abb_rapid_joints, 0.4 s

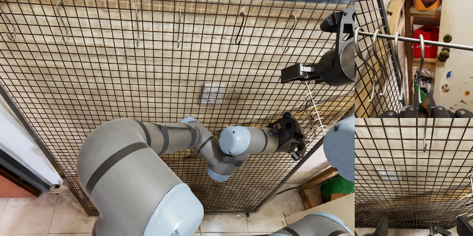R joints -71 -52 -111 -76 81 16, 376 -357 1542, 53 2 -85, 1 -100 -2, 87. L joints -139 -130 -95 21 63 12, 328 -480 1309, 18 -91 -36, -98 -19 -1, 15. Camera -7 -9 1943, 56 -8 -83, -5 -100 6
T_ROB_R: MoveAbsJ [-71.0,-52.3,-110.7,-76.3,81.3,15.7], vmax, fine, tool0;
T_ROB_R: g_MoveTo 87.1;
T_ROB_L: MoveAbsJ [-139.3,-129.9,-95.3,21.3,63.0,11.8], vmax, fine, tool0;
T_ROB_L: g_MoveTo 14.6;

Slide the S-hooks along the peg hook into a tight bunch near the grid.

T_ROB_L: MoveAbsJ [-136.7,-122.7,-102.9,21.1,60.6,13.0], vmax, fine, tool0;
T_ROB_L: g_MoveTo 26.4;
